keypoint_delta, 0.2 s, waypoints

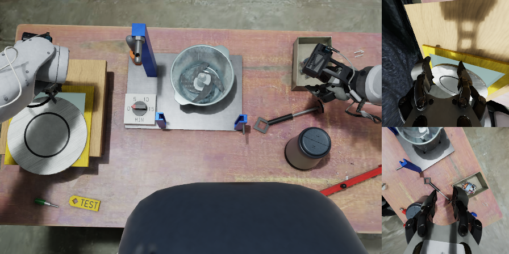R 301 859 265, -49 82 29, 52 0 86, 37. L -403 922 259, -41 91 1, 91 41 -1, 59. Camera 1067, 0 98 17, 100 0 0

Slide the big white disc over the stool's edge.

R500500500498501496503501504 L499499488506502500497499502
